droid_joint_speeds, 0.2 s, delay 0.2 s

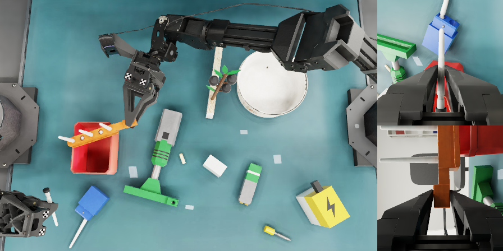R joints -20 56 -30 -93 -87 154, -4 132 120, -92 38 -10, 9 -3 -100, 18. L joints -66 -20 49 31 57 20, -185 284 120, 6 -45 -89, 24 87 -42, 5. Camera -158 7 791, 20 0 -98, 1 -100 0

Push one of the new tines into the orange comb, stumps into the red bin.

[0.00, 0.05, 0.01, 0.01, 0.01, -0.05, 0.93, 0.21, 0.12, -0.36, 0.00, 0.54, 0.27, 1.00]
